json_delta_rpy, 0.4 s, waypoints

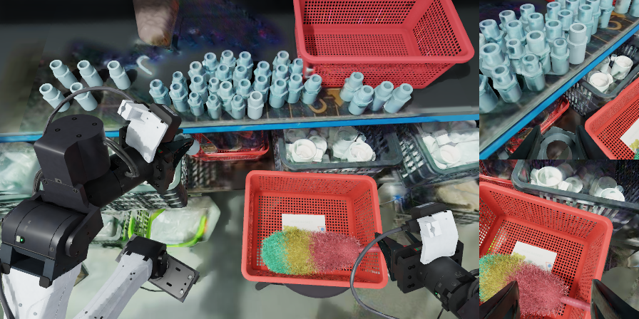R 262 -190 268, 52 51 -68, 71 -71 2, 50. L 213 213 360, 88 -18 -43, -21 -98 -2, 24. Camera 46 10 800, 37 20 -91, 47 -88 0

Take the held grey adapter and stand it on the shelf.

{"right": {"position": {"x": 1.9, "y": -9.7, "z": -1.9}, "rotation": {"roll": -1.0, "pitch": 2.9, "yaw": -4.1}, "grip": 0.52}, "left": {"position": {"x": -17.4, "y": 100.2, "z": 10.2}, "rotation": {"roll": 0.4, "pitch": 6.0, "yaw": 34.6}, "grip": 0.00}}
